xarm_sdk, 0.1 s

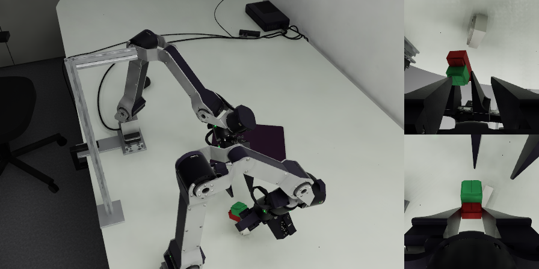R 217 -195 95, -24 43 -87, 93 36 -7, 31. L 227 -120 116, 0 -79 -62, 98 11 -14, 55. Camera -88 -726 955, 24 69 -68, 95 -32 0
right.set_servo_cartesian([217.1, -194.9, 95.3, -175.2, -29.0, 109.1])
right.set_gripper_position(299)
left.set_servo_cartesian([227.2, -120.3, 116.5, -167.2, 50.6, 106.2])
left.set_gripper_position(533)

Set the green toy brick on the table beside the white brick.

right.set_servo_cartesian([222.7, -196.3, 93.8, -172.8, -31.5, 101.9])
right.set_gripper_position(0)
left.set_servo_cartesian([228.2, -126.9, 122.5, -166.0, 49.8, 108.6])
left.set_gripper_position(541)
